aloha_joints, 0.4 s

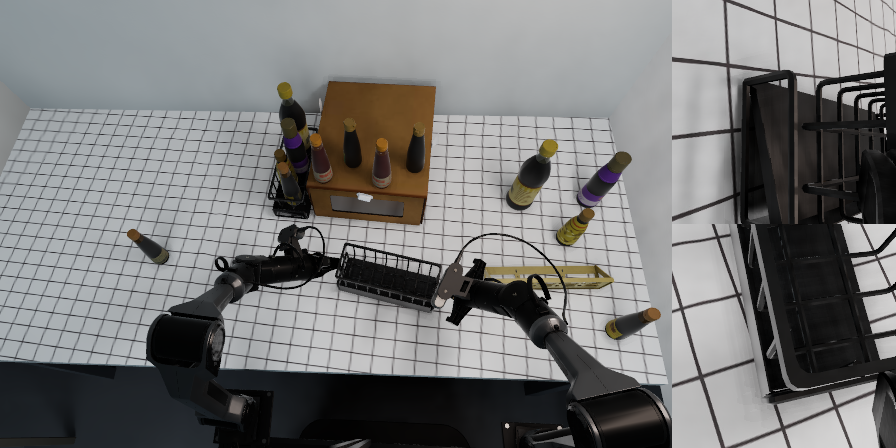R joints 18 88 -41 62 27 -103, 299 -117 92, 35 50 -79, 91 -39 15, 0. L joints -6 100 -42 -88 47 63, 334 132 96, 36 -73 -58, -7 -64 76, 0. Camera -6 2 1029, 42 13 -90, 11 -99 -10
[-0.100, 1.742, -0.731, -1.535, 0.821, 1.102, 0.00, 0.319, 1.541, -0.716, 1.076, 0.476, -1.806, 0.00]

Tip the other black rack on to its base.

[-0.097, 1.717, -0.649, -1.588, 0.855, 1.202, 0.00, 0.366, 1.488, -0.644, 1.162, 0.447, -1.872, 0.00]
